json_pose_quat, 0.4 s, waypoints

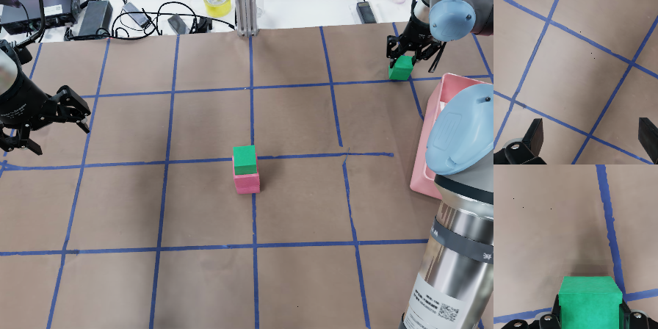R 813 -444 47, 0 0 -100, -16 -99 0, 49. L 467 344 290, 0 0 -100, 47 -88 0, 87. Camera 175 -21 794, 41 4 -91, -2 -100 -5
{"right": {"position": [0.813, -0.444, 0.047], "rotation": [0.001, -0.997, 0.079, 0.002], "gripper": 0.049}, "left": {"position": [0.467, 0.344, 0.290], "rotation": [0.001, -0.971, -0.241, 0.000], "gripper": 0.087}}

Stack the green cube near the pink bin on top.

{"right": {"position": [0.814, -0.444, 0.055], "rotation": [0.001, -0.997, 0.080, -0.001], "gripper": 0.009}}
